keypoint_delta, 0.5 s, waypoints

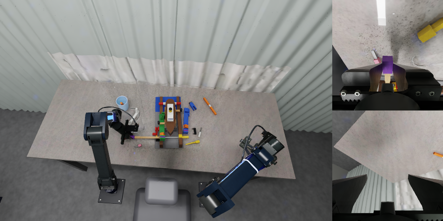R 446 876 251, 36 85 38, -74 1 67, 81. L -226 1110 401, 42 89 -15, 7 13 99, 20. Camera 1173, 0 88 47, 100 0 0

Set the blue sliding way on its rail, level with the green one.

R504543601428515590368498455 L500500500499497481501503520
